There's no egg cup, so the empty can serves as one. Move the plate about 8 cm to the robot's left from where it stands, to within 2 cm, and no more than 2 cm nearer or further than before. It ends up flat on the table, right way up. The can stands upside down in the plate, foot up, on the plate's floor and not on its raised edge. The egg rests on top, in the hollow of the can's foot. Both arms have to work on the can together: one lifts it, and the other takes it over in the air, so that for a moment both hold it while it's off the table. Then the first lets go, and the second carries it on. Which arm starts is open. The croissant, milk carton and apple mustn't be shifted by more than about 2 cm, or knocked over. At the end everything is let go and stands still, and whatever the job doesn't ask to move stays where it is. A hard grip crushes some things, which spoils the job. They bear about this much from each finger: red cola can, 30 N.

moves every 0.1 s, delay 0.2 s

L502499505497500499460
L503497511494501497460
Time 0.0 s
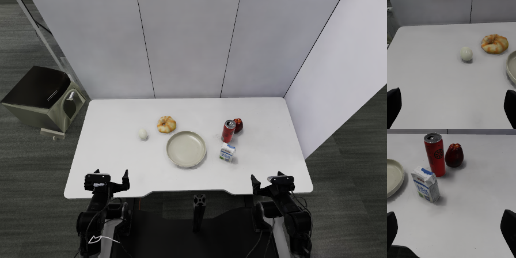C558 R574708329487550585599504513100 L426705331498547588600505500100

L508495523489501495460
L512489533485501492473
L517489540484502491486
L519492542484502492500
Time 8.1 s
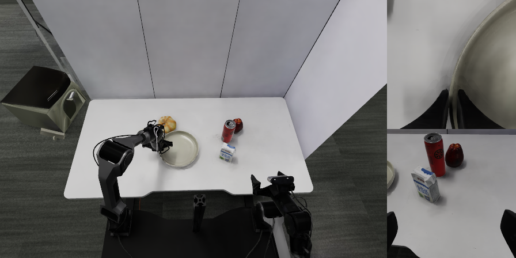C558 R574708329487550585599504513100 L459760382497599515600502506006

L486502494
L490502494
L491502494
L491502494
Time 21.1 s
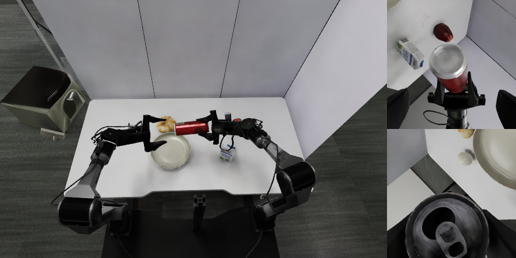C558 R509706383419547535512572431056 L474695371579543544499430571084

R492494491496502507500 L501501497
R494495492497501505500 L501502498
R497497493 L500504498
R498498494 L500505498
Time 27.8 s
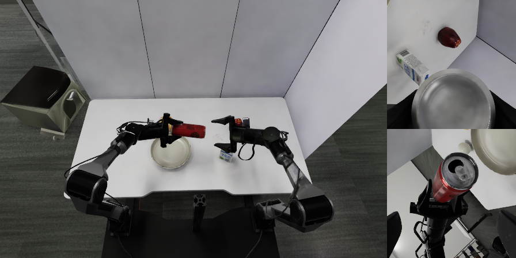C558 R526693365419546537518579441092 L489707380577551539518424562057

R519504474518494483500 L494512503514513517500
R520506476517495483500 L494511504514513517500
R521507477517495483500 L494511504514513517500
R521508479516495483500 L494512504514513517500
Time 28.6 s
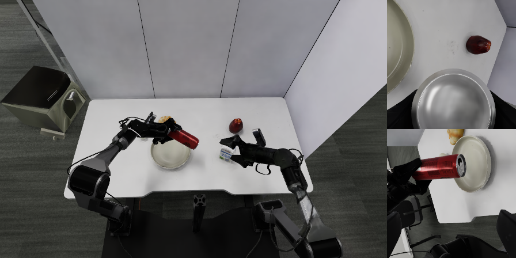C558 R537695349430556545550583476092 L485715381567566534558425531057

R504503500502500497500 L496510506515512517500
R502502502 L495510506516512517500
R502501502 L495509507516512517500
R502501502 L495510507516512517500
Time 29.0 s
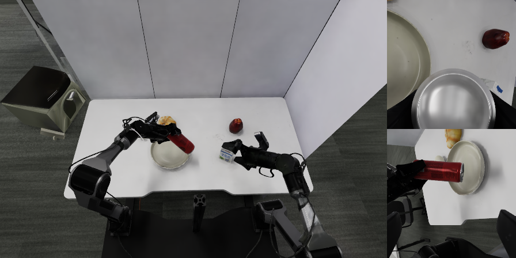C558 R538695347432557547555581481092 L483719380559573534575434511057

R502501502 L495511506515512518500
R501501502 L495512505515513518500
L495513504515513517500
L495513504515513517500
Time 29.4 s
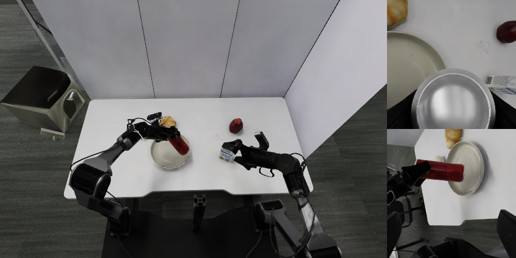C558 R539695347433557547556581482092 L480723382549578538587452487057

L495513504515512517500
L496512505515512517500
L496511505514511515500
L498509504511509511500
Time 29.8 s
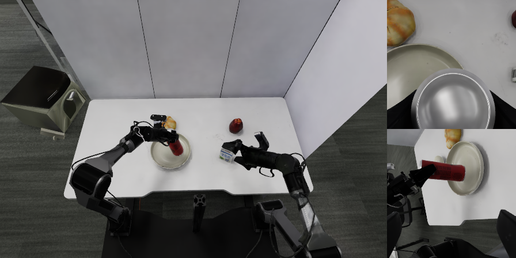C558 R539695347433557547556581482092 L478726382541581542590469471057

L499508503510508510500
L500507503510508510500
L500507503510508509500
L500506503508506508500
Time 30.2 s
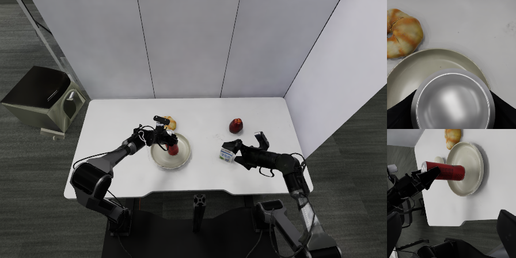C558 R539695347433557547556581482092 L477729383535581547590486458057

L501505503507505506500
L502503502505503503500
L503501502504502501500
L504500501
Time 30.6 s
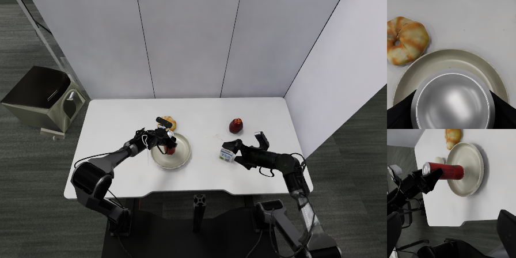C558 R539695347433557548556581482092 L475731383530581550587499451057

L505500501
L505500501
L505500500
L504500500
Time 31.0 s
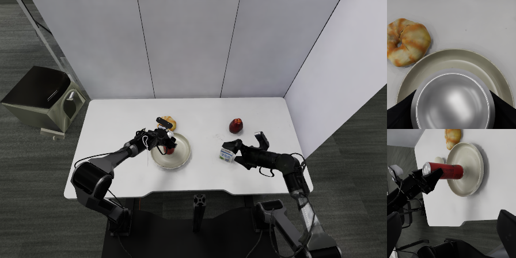C558 R539695347433557548556581482092 L475732384529581551586500450057

L503500500
hold
hold
hold
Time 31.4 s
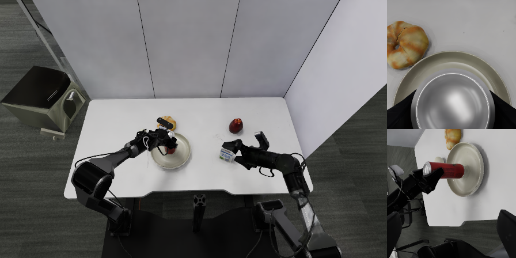C558 R539695347433557548556581482092 L476732383530580552586500450057

hold
L500504502
L501508503
L501511504
L500511503
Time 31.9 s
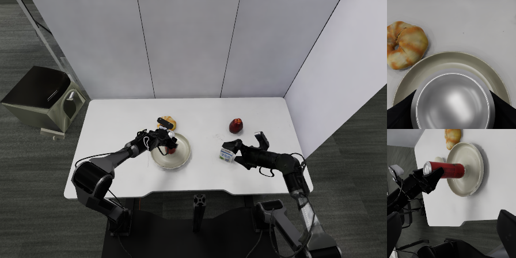C558 R539695347433557548556581482092 L476733384530580552586500450057

L499510503
L499509502
L499507502
L498507502
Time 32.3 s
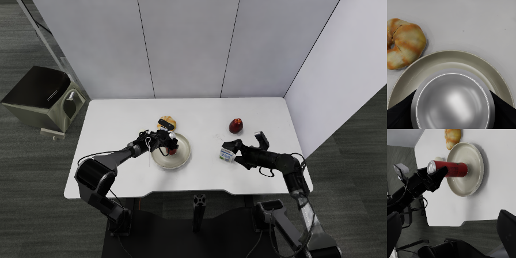C558 R539695347433557548556581482092 L477736384531580552586500449057

L498506502
L498505501
L497502501
L497501501
